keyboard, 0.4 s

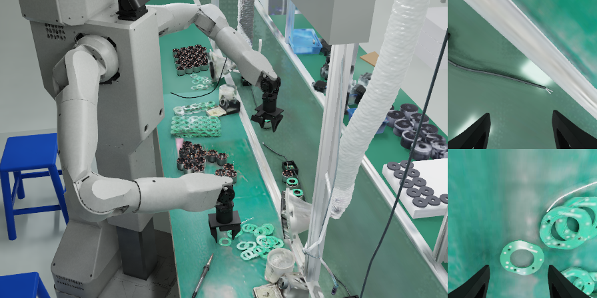R 2 1282 1331, 0 100 0, 98 0 18, 55. L 190 1198 1913, 1 100 1, -79 0 61, 56. Camera 1307, 0 56 83, 100 0 0

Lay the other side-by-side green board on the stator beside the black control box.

R> d2 r2 s1 L> s1 z2
